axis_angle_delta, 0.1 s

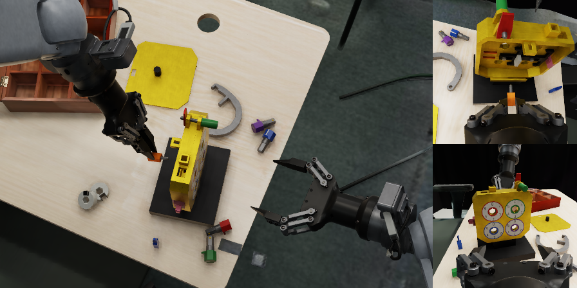R 418 81 117, 5 93 -36, 100 -5 0, 90. L 403 285 88, -16 -52 -84, -96 -13 26, 13. Camera 108 33 1015, 35 15 -92, 40 -92 0

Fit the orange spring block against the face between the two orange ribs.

left position: 0.3 -0.1 0.2; rotation: -0.43 0.38 0.82 9.8; gripper: 0.0
